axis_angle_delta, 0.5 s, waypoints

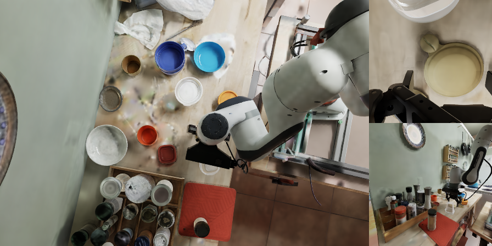R 328 229 13, -1 -1 -100, 100 0 -1, 88. Camera 392 327 1178, 2 -10 -99, -98 -22 0

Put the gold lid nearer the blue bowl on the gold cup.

position: 0.6 0.4 -0.7; rotation: 0.62 -0.77 0.14 0.8; gripper: 8.8
